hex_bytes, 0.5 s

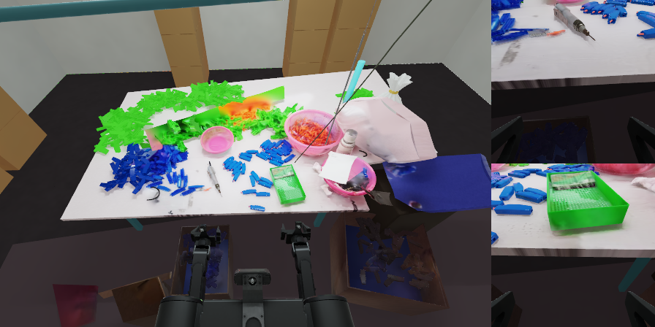R 214 1107 494, -5 39 92, 100 2 4, 98. L -221 1109 485, 3 38 92, 100 1 -4, 98. Camera 1146, -2 77 64, 100 3 0

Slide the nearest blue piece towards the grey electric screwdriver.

8D06868F0A2C6E968F3BA91BA3990E4C8709A0F3CF
